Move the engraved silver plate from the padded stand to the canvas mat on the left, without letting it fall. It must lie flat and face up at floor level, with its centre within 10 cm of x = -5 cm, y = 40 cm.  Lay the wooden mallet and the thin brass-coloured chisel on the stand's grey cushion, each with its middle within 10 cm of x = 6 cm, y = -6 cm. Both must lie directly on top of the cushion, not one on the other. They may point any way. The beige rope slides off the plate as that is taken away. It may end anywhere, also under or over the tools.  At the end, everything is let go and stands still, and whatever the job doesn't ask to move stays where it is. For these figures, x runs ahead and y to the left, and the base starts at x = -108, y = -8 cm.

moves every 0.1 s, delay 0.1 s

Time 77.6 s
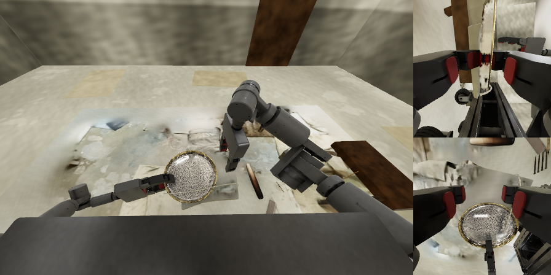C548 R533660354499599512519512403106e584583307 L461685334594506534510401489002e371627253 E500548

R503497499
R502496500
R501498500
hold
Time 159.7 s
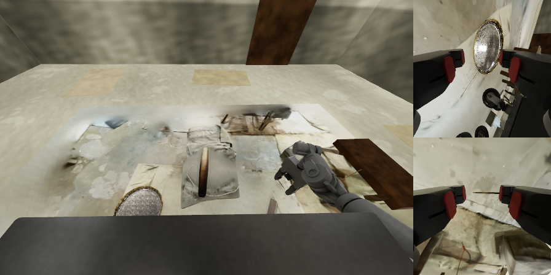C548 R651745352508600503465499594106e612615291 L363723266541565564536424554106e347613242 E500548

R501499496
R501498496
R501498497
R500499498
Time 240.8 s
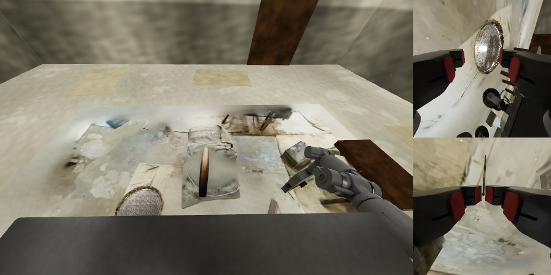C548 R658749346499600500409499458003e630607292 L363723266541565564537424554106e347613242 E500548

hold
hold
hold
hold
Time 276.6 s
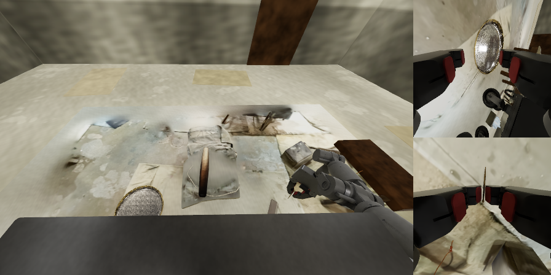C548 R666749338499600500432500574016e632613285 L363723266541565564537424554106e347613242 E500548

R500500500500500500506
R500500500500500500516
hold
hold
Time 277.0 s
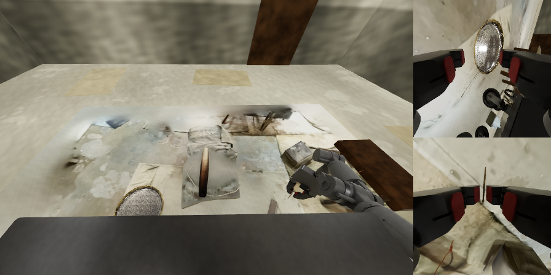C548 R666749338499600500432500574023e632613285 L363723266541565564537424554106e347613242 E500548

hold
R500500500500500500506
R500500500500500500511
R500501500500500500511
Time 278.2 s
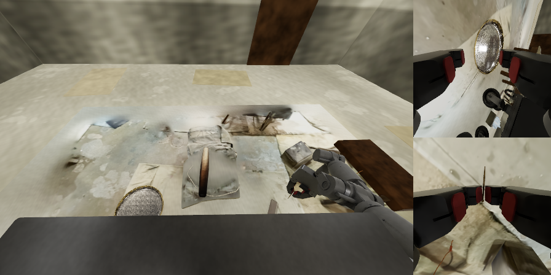C548 R666749338499600500432499574008e631613285 L363723266541565564537424554106e347613242 E500548

R500500500500500500515
hold
hold
hold
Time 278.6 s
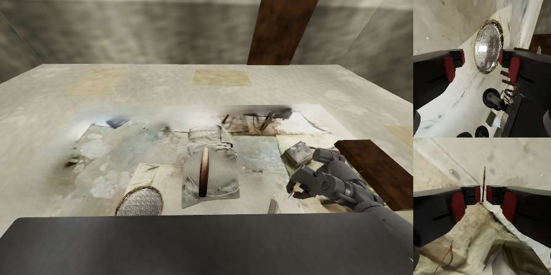C548 R666749338499600500432499574013e631613285 L363723266541565564537424554106e347613242 E500548

R500501500500500500506
R500500500500500500511
R500500500500500500510
hold
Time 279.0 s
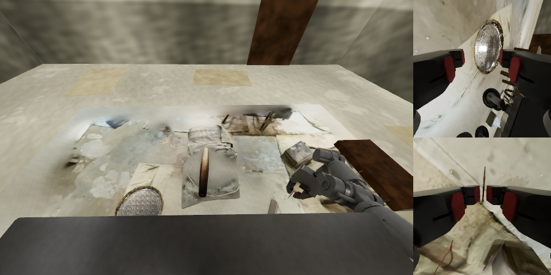C548 R666749338499600500432500574023e631613285 L363723266541565564537424554106e347613242 E500548

hold
R500500500500500500505
R500500500500500500511
hold
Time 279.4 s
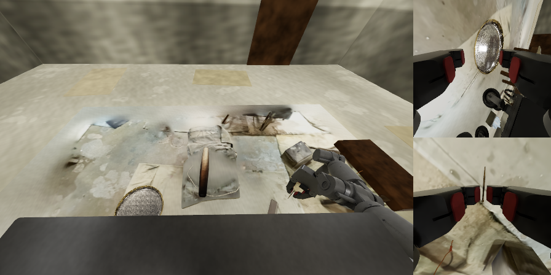C548 R666749338499600500432500574025e631613285 L363723266541565564537424554106e347613242 E500548

hold
hold
R500500500500500500507
R500501500500500500509
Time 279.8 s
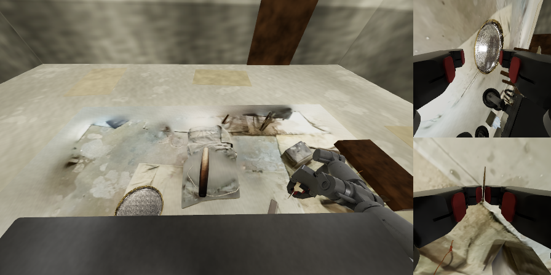C548 R666749338499600500432500574025e631613285 L363723266541565564537424554106e347613242 E500548

hold
hold
hold
R500500500500500500508
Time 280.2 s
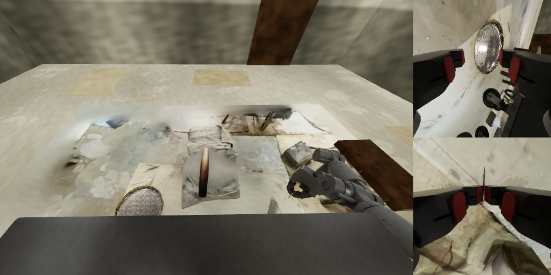C548 R666749338499600500432499574016e631613285 L363723266541565564537424554106e347613242 E500548

R499500500500500500511
hold
hold
R500500500500500500506
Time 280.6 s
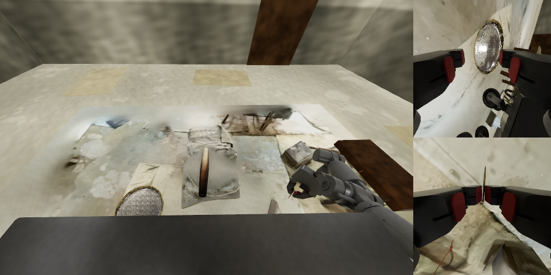C548 R666749338499600500432500574015e631613285 L363723266541565564537424554106e347613242 E500548

R500500500500500500506
R500500500500500500495
hold
hold
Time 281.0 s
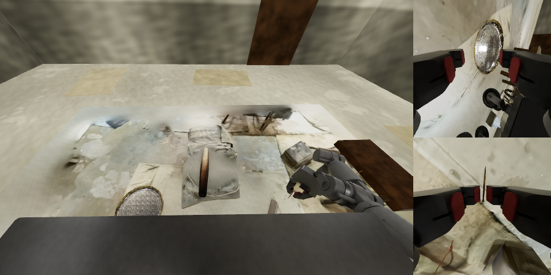C548 R666749338499600500432500574015e631613285 L363723266541565564537424554106e347613242 E500548

hold
R500501500500500500505
R500501500500500500509
R500500500500500500506
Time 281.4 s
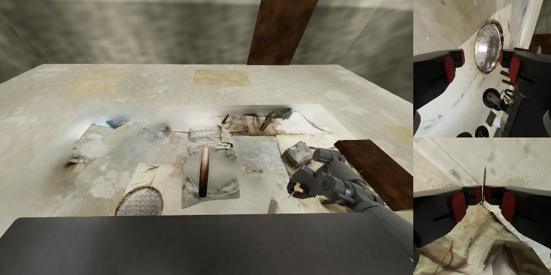C548 R666749338499600500432500574017e631613285 L363723266541565564537424554106e347613242 E500548

R500500500500500500509
hold
hold
hold
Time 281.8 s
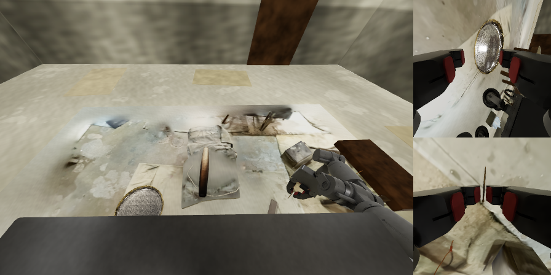C548 R666749338499600500432500574018e631613285 L363723266541565564537424554106e347613242 E500548

hold
hold
hold
R500500501500500500508
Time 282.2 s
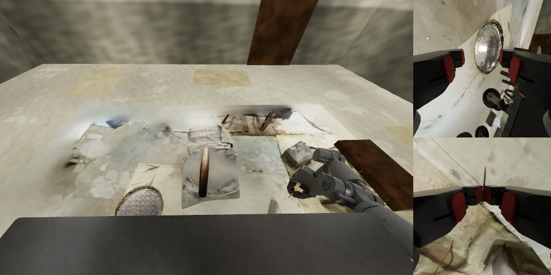C548 R666749338499600500432500574008e631613285 L363723266541565564537424554106e347613242 E500548

R500500500500500500512
R500500500500500500508
R500501500500500500508
hold
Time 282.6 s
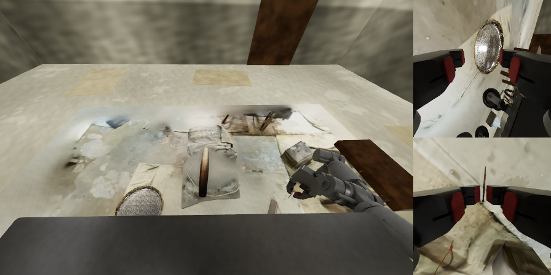C548 R666749338499600500432500574020e631613285 L363723265541565564537424554106e347613242 E500548

hold
hold
hold
hold
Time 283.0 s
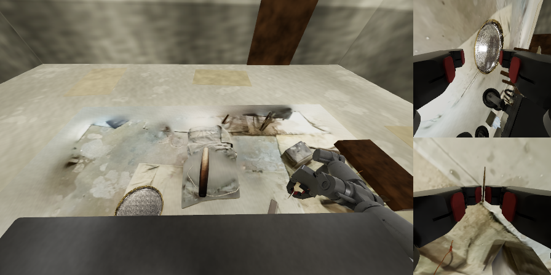C548 R666749338499600500432500574007e631613285 L363723265541565564537424554106e347613242 E500548

R500500500500500500507
R500500500500500500509
R500500500500500500513
R500500500500500500513
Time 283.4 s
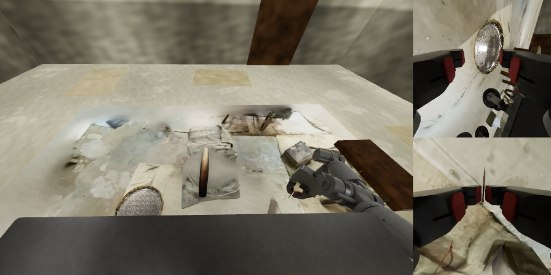C548 R666749338499600500432499574018e631613285 L363723265541565564537424554106e347613242 E500548

hold
hold
hold
hold
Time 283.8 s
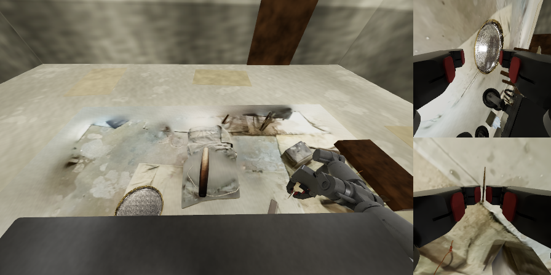C548 R666749338499600500432499574015e631613285 L363723265541565564537424554106e347613242 E500548

hold
R500500500500500500506
R500500500500500500509
R500501500500500500508
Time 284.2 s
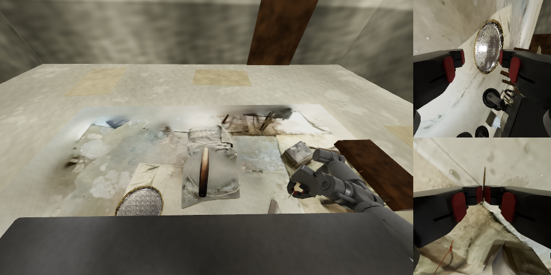C548 R666749338499600500432500574020e631613285 L363723265541565564537424554106e347613242 E500548

R500501500500500500509
hold
hold
hold
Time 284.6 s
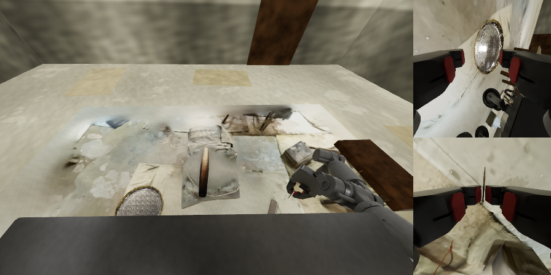C548 R666749338499600500432499574012e631613285 L363723265541565564537424554106e347613242 E500548

hold
R500500500500500500507
R500500500500500500511
R500500500500500500506
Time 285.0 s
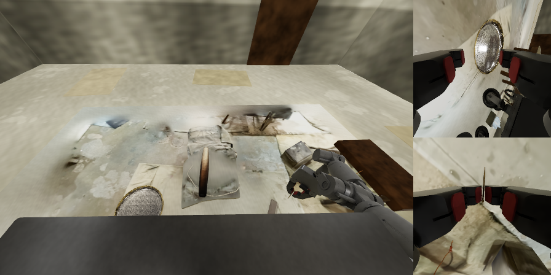C548 R666749338499600500432499574015e631613285 L363723265541565564537424554106e347613242 E500548

R500500500500500500511
R500500500500500500508
hold
hold
